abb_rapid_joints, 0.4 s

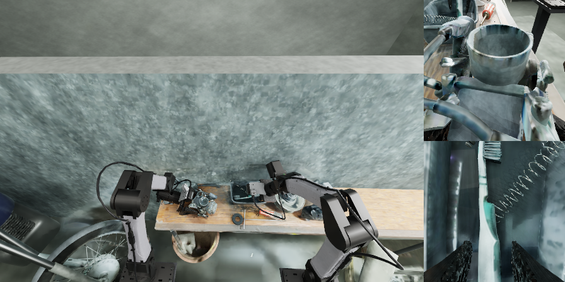R joints 17 101 59 -30 -19 -77, 333 -151 37, 18 39 -90, 97 8 23, 38. L joints -3 117 55 -37 67 99, 273 140 34, -12 -92 -37, -99 12 2, 75. Camera -88 40 869, 68 5 -73, 4 -100 -2
T_ROB_R: MoveAbsJ [17.1,101.3,58.9,-29.7,-18.9,-77.5], vmax, fine, tool0;
T_ROB_R: g_MoveTo 38.2;
T_ROB_L: MoveAbsJ [-2.6,116.6,54.5,-37.3,67.1,99.0], vmax, fine, tool0;
T_ROB_L: g_MoveTo 75.1;

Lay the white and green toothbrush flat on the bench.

T_ROB_R: MoveAbsJ [17.1,101.3,58.7,-29.7,-18.7,-77.5], vmax, fine, tool0;
T_ROB_R: g_MoveTo 33.0;
T_ROB_L: MoveAbsJ [-2.7,116.8,54.6,-36.6,66.7,99.5], vmax, fine, tool0;
T_ROB_L: g_MoveTo 71.4;
